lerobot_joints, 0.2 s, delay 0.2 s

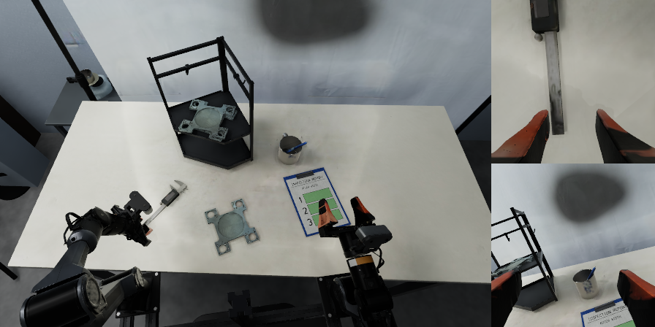R joints 5 2 0 -3 2 25, 186 -260 252, 98 19 6, 20 -91 -37, 100. L joints 19 68 -21 -22 37 81, 190 311 47, 27 -17 -95, -67 -74 -5, 45. Camera -102 -38 920, 52 2 -86, 2 -100 -2
{"right_j1.pos": 5.2, "right_j2.pos": 2.0, "right_j3.pos": -0.4, "right_j4.pos": -3.3, "right_j5.pos": 1.8, "right_j6.pos": 24.5, "right_grip.pos": 100, "left_j1.pos": 19.3, "left_j2.pos": 67.7, "left_j3.pos": -21.0, "left_j4.pos": -22.5, "left_j5.pos": 37.0, "left_j6.pos": 81.5, "left_grip.pos": 45}

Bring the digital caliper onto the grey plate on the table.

{"right_j1.pos": 5.2, "right_j2.pos": 2.0, "right_j3.pos": -0.4, "right_j4.pos": -3.3, "right_j5.pos": 1.8, "right_j6.pos": 24.5, "right_grip.pos": 100, "left_j1.pos": 26.6, "left_j2.pos": 72.6, "left_j3.pos": -24.4, "left_j4.pos": -28.2, "left_j5.pos": 39.2, "left_j6.pos": 87.8, "left_grip.pos": 45}
